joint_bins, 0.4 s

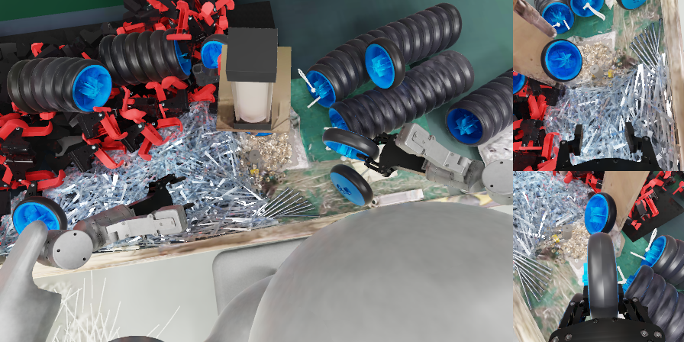R joints -35 29 22 -129 -1 20 59, 320 -205 224, 54 61 -58, 82 -54 20, 31. L joints 47 63 -21 -126 -7 -1 -44, 291 205 214, 38 -64 -66, -90 -10 -42, 53. Camera 115 74 944, 26 -4 -96, -17 -99 0

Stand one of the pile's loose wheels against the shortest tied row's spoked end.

116 127 148 128 128 141 130 60 143 114 112 125 132 128 126 193
